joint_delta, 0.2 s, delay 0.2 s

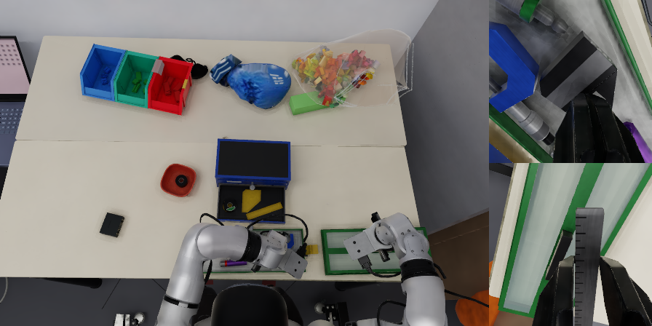R joints -108 -99 118 6 11 -25 67, 233 -299 108, 2 0 -100, 91 42 2, 16. L joints -112 7 -101 0 -63 57 -33, 200 -53 32, 0 0 -100, -88 47 0, 0. Camera 63 20 1018, 37 0 -93, 3 -100 2

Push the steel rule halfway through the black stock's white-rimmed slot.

R500500500500500500500484 L502533494466503496508500
